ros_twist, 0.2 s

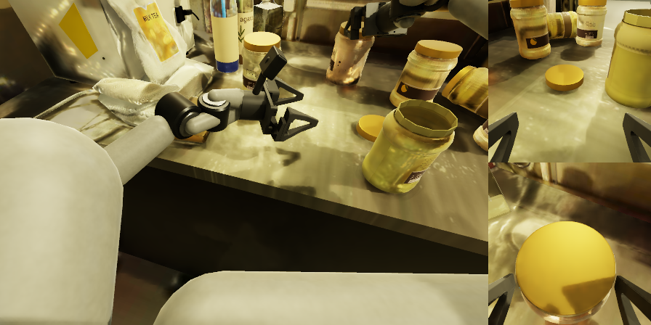R 749 -241 154, 84 13 -53, 15 -99 0, 88. L 482 -58 91, 14 -98 -16, -99 -14 0, 90. Base. Camera 63 59 377, 68 1 -73, 1 -100 0

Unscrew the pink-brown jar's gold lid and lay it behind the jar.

right_twist: {linear: {x: 0.036, y: 0.005, z: 0.013}, angular: {x: 0.00, y: -0.02, z: -0.01}}
right_gripper: {position: 0.088}
left_twist: {linear: {x: 0.000, y: 0.000, z: 0.000}, angular: {x: 0.00, y: 0.00, z: 0.00}}
left_gripper: {position: 0.090}
cmd_vel: {linear: {x: 0.000, y: 0.000}, angular: {z: 0.00}}
